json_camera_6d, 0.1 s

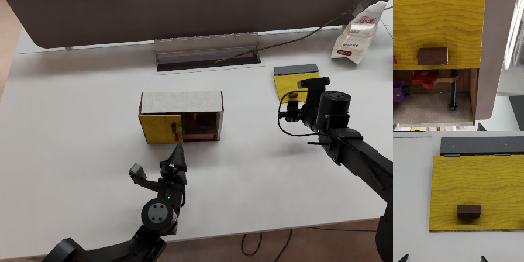R 300 -81 836, -9 -45 89, 100 -4 8, 46. L -43 53 701, 15 -86 48, 2 -48 -88, 49. Camera 756, 0 -50 -87
{"right": {"position": [0.300, -0.081, 0.836], "rotation": [0.000, -0.891, -0.454, 0.996, -0.042, 0.082], "gripper": 0.046}, "left": {"position": [-0.043, 0.053, 0.701], "rotation": [-0.988, -0.142, 0.053, 0.022, -0.481, -0.876], "gripper": 0.049}}

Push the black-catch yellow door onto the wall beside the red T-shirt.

{"right": {"position": [0.310, -0.087, 0.840], "rotation": [-0.024, -0.890, -0.455, 0.997, -0.055, 0.056], "gripper": 0.046}, "left": {"position": [-0.043, 0.052, 0.699], "rotation": [-0.988, -0.142, 0.053, 0.022, -0.479, -0.878], "gripper": 0.049}}
